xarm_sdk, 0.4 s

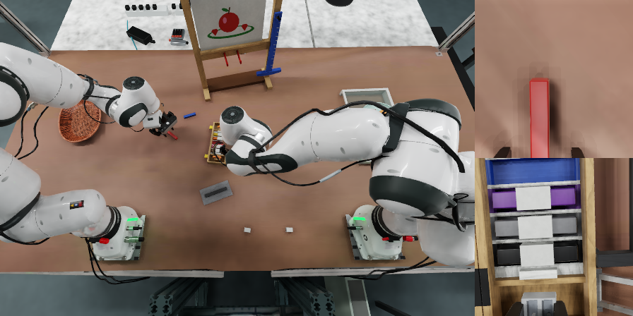R 281 37 52, 0 -1 -100, -12 -99 1, 23. L 443 381 15, 0 0 -100, -78 63 0, 45. Camera -58 18 928, 36 1 -93, 0 -100 -1
right.set_servo_cartesian([281.3, 37.3, 51.8, 179.5, 0.1, -7.0])
right.set_gripper_position(223)
left.set_servo_cartesian([443.1, 380.9, 15.3, 180.0, -0.3, -129.0])
left.set_gripper_position(425)

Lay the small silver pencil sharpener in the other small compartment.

right.set_servo_cartesian([281.8, 36.3, 34.9, 179.9, 0.1, -6.6])
right.set_gripper_position(1)
left.set_servo_cartesian([443.0, 380.9, 15.4, 180.0, -0.2, -129.0])
left.set_gripper_position(420)
